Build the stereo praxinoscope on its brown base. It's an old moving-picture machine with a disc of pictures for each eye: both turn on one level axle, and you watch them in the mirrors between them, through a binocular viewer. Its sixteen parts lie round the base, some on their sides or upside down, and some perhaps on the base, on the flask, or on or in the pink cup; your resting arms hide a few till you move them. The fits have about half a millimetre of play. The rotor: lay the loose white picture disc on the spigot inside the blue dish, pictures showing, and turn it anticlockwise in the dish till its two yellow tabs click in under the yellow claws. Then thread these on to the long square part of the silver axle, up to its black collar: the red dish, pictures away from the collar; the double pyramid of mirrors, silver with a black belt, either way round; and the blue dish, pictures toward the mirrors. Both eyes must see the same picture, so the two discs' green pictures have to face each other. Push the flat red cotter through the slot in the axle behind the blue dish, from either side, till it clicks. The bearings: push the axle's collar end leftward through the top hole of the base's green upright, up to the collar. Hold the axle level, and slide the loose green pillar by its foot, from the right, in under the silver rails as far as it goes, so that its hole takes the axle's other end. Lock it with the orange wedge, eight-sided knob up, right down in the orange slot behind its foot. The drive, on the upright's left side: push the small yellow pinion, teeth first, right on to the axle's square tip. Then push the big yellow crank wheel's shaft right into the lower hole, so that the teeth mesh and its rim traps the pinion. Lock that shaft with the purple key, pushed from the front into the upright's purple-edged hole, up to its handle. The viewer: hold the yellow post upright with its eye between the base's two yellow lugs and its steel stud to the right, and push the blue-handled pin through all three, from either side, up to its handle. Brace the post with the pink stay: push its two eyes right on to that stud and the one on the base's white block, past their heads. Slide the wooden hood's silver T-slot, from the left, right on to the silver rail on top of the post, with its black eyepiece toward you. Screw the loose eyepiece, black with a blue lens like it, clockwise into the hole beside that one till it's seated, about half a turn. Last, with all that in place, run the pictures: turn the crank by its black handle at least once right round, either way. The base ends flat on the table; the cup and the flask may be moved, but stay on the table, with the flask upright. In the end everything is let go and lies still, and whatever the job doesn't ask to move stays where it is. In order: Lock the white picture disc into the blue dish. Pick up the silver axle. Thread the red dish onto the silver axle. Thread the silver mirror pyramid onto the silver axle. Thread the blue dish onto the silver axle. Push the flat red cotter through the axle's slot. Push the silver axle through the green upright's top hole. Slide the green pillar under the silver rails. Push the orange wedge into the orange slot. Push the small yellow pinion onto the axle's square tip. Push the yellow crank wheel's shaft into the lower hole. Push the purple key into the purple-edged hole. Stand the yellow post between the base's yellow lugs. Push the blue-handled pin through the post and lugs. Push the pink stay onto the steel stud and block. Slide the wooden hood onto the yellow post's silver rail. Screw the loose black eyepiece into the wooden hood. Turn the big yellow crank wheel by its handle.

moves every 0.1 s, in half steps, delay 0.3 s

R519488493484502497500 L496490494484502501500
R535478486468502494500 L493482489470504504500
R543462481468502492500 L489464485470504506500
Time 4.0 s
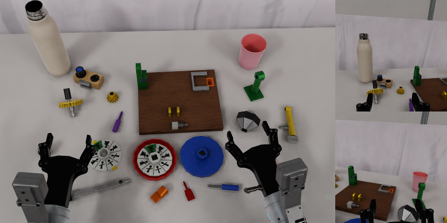C559 R541668337471500596596493529070e581661196 L452665330505501600600501495071e443661184

R545462481468504492500 L489466485468504504500
R545462483468504492500 L489462487468504504500
R543458485468502492500 L487460489468504506500
R545456487468502492500 L489460489468504506500
R545454489470504492500 L487460491470504506500
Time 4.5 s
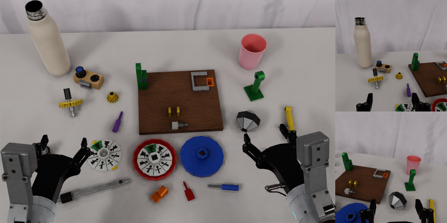C559 R551664332475533591596497528070e586659198 L450662326509534594600501490071e437660188

R545454489470504492500 L487460491470504506500
R545454489470502494500 L487462491470504504500
R536466500487502491500 L488478493480504507500e389426547
R539480491477502488500e624412561 L485486489473502508500e392412551
R543480487473502488500e622396564 L485482489473502508500e408408554
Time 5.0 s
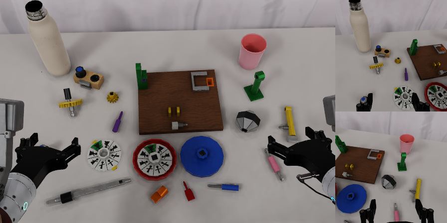C559 R560656328478559578596501526070e596656212 L449654323512559580599499486071e426655203

R545476489473504488500e598400561 L484480493476502506500e430418549
R538482495483504489500e571420541 L486486499488500505500e456442529
R534482496487504491500e550434529 L490490501492500505500
R524486496488502493500 L496494496488502503500
R520486501490502495500 L492488499490502503500e467442516
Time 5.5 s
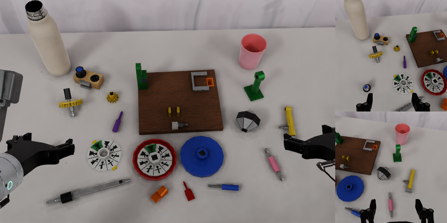C559 R566652325482573566597501525070e617640223 L447651321511573567599500484071e406637214

R516490499490500497500e533444516 L492492499492500501500e465436512
R516488499492500495500e537436513 L490494499492500503500
R520488499492502493500 L494494496490502501500
R516490499492502495500 L494492498492500501500e483454513
R510494501e514468505 L494496502e486464505
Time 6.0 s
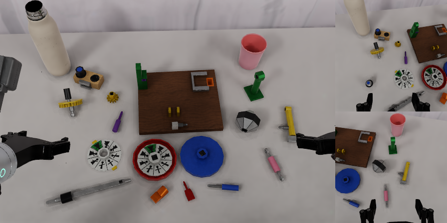C559 R570650323484579559597501525070e625628228 L446649320511579560598500482071e399626217

R506496502e512476499 L496498502
R506498502
hold
hold
hold
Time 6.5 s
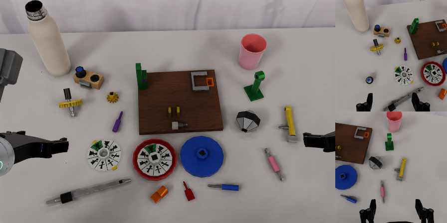C559 R572649323486582555597500524070e629621230 L446648319511582557598500482071e397621220

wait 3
R478518500504498502472 L512528507498500500473
R458534503506496502472 L523554514498498502473
R442546496502494504482e492514505 L535568510496500500483e513516517
R444546496506492506500e500504496 L533566510494498500500e509506519
R450542499512490507500 L529564512494496502500
R448548496512490507500 L533564514494498500500
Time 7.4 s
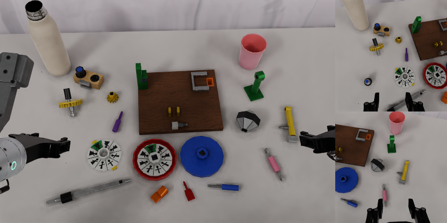C559 R565654324484580558597501525043e627624230 L450657322510582556599500483045e400624222

R444552494510492507500 L533564514494498500500
R444550492509492509500e491520491 L531566512494496500500e520514527
R444548494509490509500e490518493 L531566510492496499500e518508529
R448548494508492505500 L529564514494498502500
R446550496508492507500 L531564516
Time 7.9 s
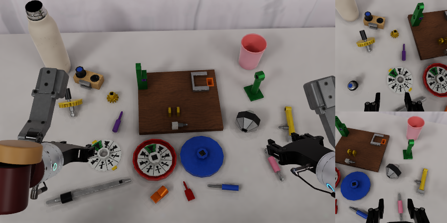C559 R553664326475570567595502533042e625629228 L457673325507585552599499487044e405630228

R444548496510492507500 L533564512498498500500
R446552496512492507500 L520540503
R440552494512490507500 L508514499
R450550495508492507500
R454542495510494507500 Le496490506
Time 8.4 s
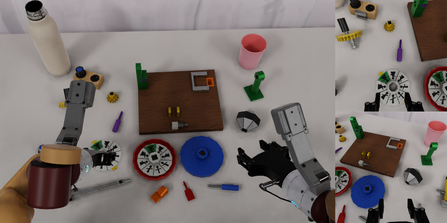C559 R540674327467560573592502540042e621634227 L464688329506586550599500489044e411634233

R462536497512494505500 Le495488508
R464534494508494505500
R474528496506496504500
R476522496506496504500
R484516497
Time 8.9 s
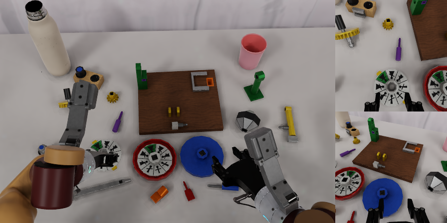C559 R529683327460551576589501546042e617640226 L464688329505586550599500489044e411634233

R486512497504496504500
R486510499510494505500
R488516497510496503500
R488516495508496505500
R486514495508494505500
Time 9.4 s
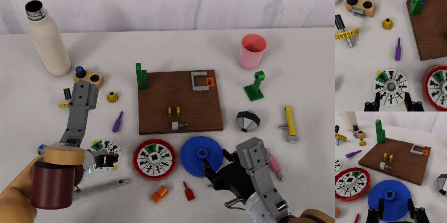C559 R525686327455544578587501549042e615642226 L464688329506586550599500489044e411633233

R492512497506496502500
R494508496
R496504498
R496502498
hold
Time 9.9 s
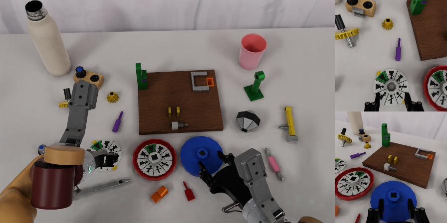C559 R523688327452538579585499552042e614643226 L464688329506586550599500489044e410633233

hold
R491506507
R487508517
R487506519
R493502512
R495502510
R493502514
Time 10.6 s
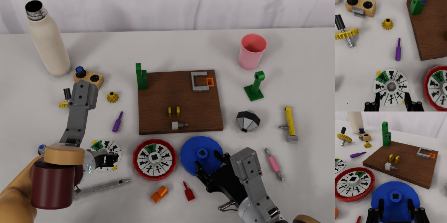C559 R521690329452538579585500552042e612644227 L464688329506586550599500489044e410633233

R493502514
R493502512
R493502512
R493502512
R495500508500500502460
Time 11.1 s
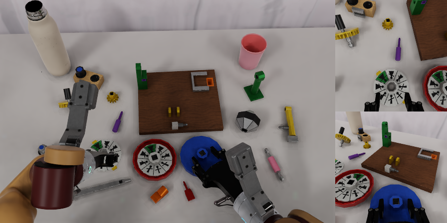C559 R520691331452538579585500552042e610645229 L464688329506586550599500489044e410633233

R498500504500500502460
R500498502500500500472
R502498502500500500477
R502498502500500500477
R502498502500500500477
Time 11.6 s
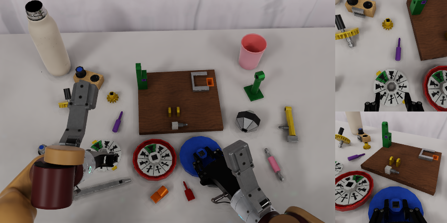C559 R519691333451537579585501552024e609646230 L464688329506586550599500489044e411634234

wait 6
R500490500 L501514508
R500478500 L503528514
R500470502 L501532514
R500470502 L501526512
R500466498501506516490 L499518510
R500462498500510530490 L501514508
R501464488498508534490 L500508504498500502460
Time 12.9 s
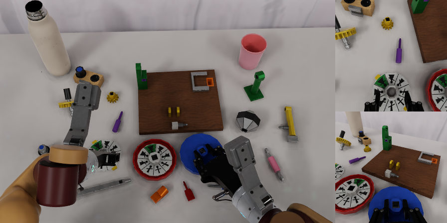C559 R519687333451538579585501552024e610645229 L464693332506586550599500489044e412635235

R499458484498508536490 L500502500498500502460
R499452482498506536490 L500500500500500500470
R498448478498504536490 L502502500500500500475
R500442476498504536490 L500502500500500500475
R498442472497504538490 L500500500500500500475
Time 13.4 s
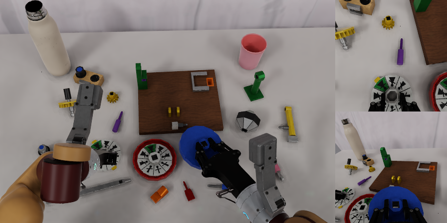C559 R518674331447522582584528546024e611646224 L464694333505587549599500489026e413635236

R498440472495502538490e501506462
R498440470496500536490
R498436470498500536490
R496438470496500536490
R498440470496498536490
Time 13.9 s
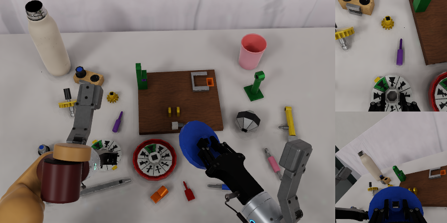C559 R518658325445506583570557543024e612646216 L464694333505587550599500489026e413635236

R498442470497496538490
R500448472496496536490
R500454476496496532490
R499470484499498522490
R499478488499498520490e487510481
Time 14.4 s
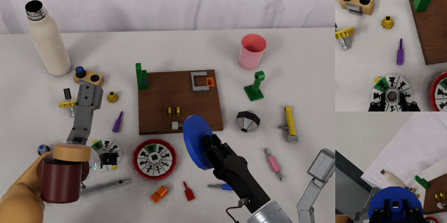C559 R518642318443490582546578542024e613647210 L464694333505587550599500489026e413635236

R497476486497496522490
R499478488497496522490
R499486492499496514490
R498492494497496514490
R501490492497496516490
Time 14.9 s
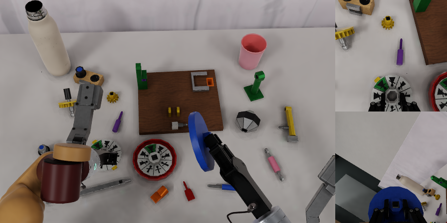C559 R517634314444479580527586542024e611648206 L464694333505587550599500489026e413635236

R501490492497496516490
R499490492497496518490
R498496496499498510490 Le496492504
R500498496497494518490 Le496492504
R500494496496490530490
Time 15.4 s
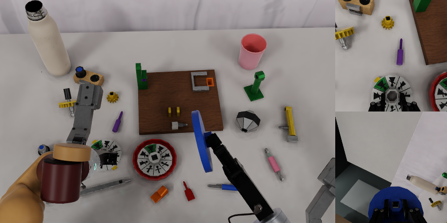C559 R517630312444472578513590542024e610649204 L464694333505587550599500489026e413635236

R500500498497494518490
R500504500
hold
hold
hold
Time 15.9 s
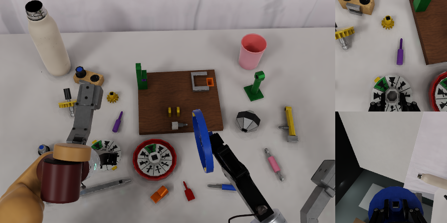C559 R517629312444466576499591540024e608650203 L464694332505587549599500489026e413634236

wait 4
R497502508495496488490 L500490500
R495502516492490473490 L500478500
R496490532494486468490 L500470502
R493488544494486468490 L500470502
R492484560496486470490 L502476502506514504490
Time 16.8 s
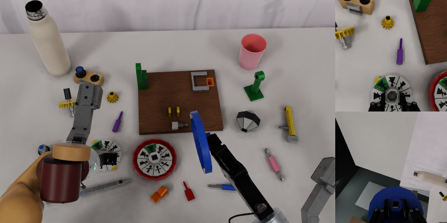C559 R516631313439475575506593536024e610648207 L464693332505587549599500489026e412633236

R491484570496484470490 L502480504512530507490
R493484576496486470490 L502486500513532509490
R493482578498486472490 L502486498513530511490
R492484554499490482490 L506492496508520507490
R494484556499490482490 L504490496508520507490
